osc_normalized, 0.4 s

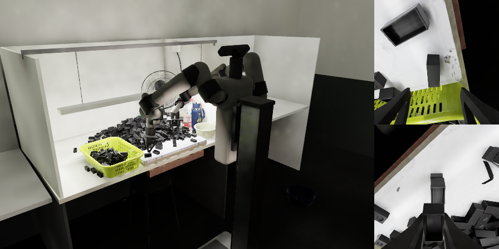R 476 -23 98, 0 0 -100, 64 77 0, 21. L 446 205 55, 4 20 -98, -96 30 2, 56. Camera -848 990 753, 72 -60 -34, -64 -77 0

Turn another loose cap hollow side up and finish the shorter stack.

[0.002, 0.007, -0.039, 0.000, 0.000, 0.000, 0.65, 0.000, -0.001, 0.000, 0.000, 0.000, 0.000, -0.28]
